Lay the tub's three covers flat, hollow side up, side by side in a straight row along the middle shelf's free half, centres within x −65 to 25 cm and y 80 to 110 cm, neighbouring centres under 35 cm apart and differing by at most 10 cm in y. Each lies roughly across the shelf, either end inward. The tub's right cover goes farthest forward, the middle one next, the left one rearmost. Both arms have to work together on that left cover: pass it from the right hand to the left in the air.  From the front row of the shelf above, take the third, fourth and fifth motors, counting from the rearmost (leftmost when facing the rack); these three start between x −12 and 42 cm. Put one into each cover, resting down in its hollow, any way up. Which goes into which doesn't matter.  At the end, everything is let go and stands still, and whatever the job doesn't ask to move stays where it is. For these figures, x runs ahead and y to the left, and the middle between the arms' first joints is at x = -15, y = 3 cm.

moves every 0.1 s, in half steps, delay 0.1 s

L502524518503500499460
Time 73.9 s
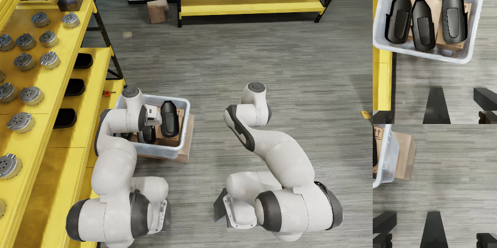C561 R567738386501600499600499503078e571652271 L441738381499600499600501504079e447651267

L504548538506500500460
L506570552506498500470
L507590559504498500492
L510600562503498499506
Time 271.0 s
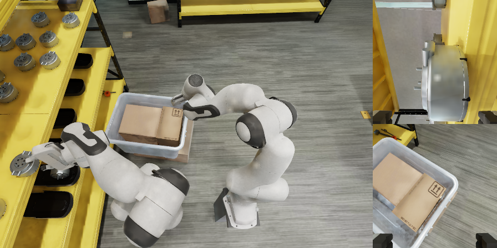C561 R496756437484594530588500547076e564653341 L343703319409499458499600500079e477655275

L466510510
L468510511
L470510512
L470508510
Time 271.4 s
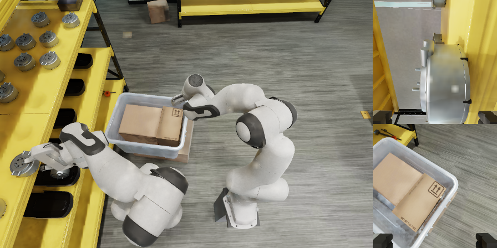C561 R496756437484594530588500547076e564653341 L343702319409499458499600500079e475654276

L473512509
L478516506
L485518505
L492516503
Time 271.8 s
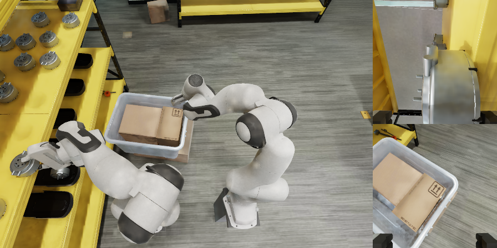C561 R496756437484594530588500547076e564653341 L339703320410500457500600501079e472652278

L499508502
L504500500
L508494497
L508494497
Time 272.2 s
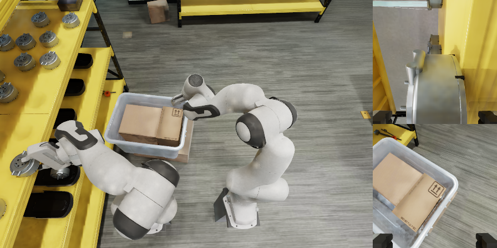C561 R496756437484594530588500547076e564653341 L338705321410501457501600500079e470651280

L507494498
L507494498
L509494499
L509494499
L509496499
L509496499
L509496499
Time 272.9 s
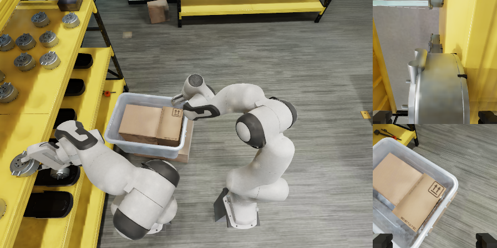C561 R496756437484594530588500547076e564653341 L338704320410500457500600500079e470651279

L506498500
L506502500
L506504500
L504504500
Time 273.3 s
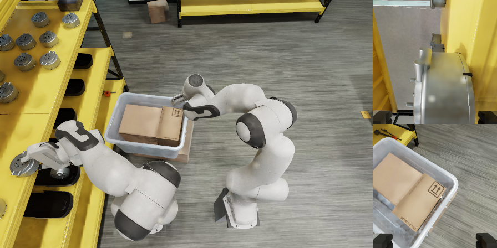C561 R496756437484594530588500547076e564653341 L339704320410500457500600501079e471651279

hold
hold
L499500502498500499460
L499500502498500499460
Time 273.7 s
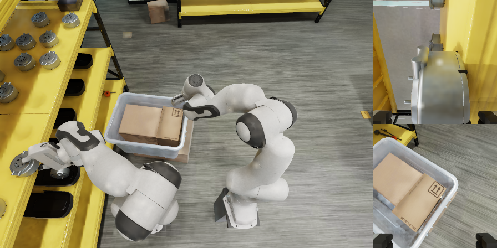C561 R496756437484594530588500547076e564653341 L339704320410500457500600500062e472651279

L499500502498500499460
L499498502500500500460
L499498502500500500460
L499498502500500500460
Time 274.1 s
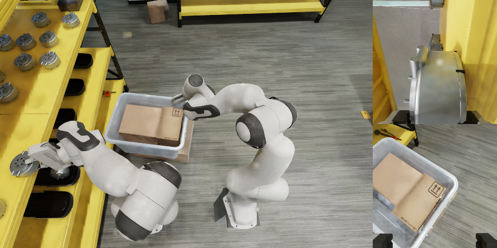C561 R496756437484594530588500547076e564653341 L339704320410500457500600500044e472652279

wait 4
L518490509
L537482515
L564484527504498501490
L583486535507498503490
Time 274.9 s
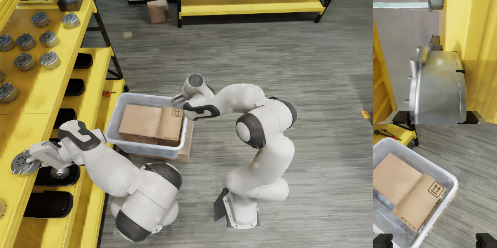C561 R496756437484594530588500547076e564653341 L342704323410501457501600500044e473653277

L594488539509496504490
L573488527507498503490
L571490526507496503490
L573492527507496503490
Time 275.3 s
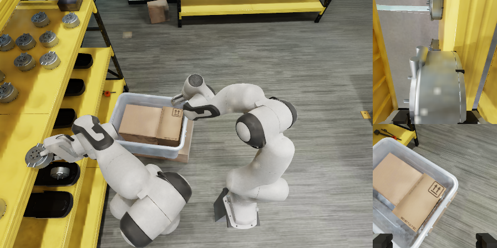C561 R496756437484594530588500547076e564653341 L354704329409502458501600502044e477656273

L581492534510496502490
L564490527507498503490
L562500529513496505490
L560514528520492504490
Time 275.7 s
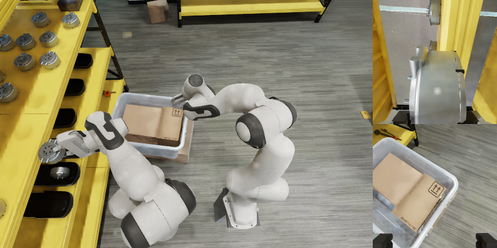C561 R496756437484594530588500547076e564653341 L364706335410504457502600505044e478658270

L560524532526490506490
L534544528534490507490
L506566522540490507490
L486568514536488506490
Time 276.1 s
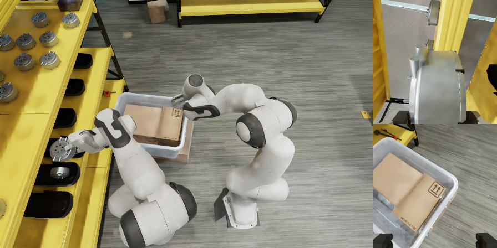C561 R496756437484594530588500547076e564653341 L372711337411508455500598519044e477657270

L470582512538486502490
L458588509540486501490
L454582508539484500490
L447584505540484501490
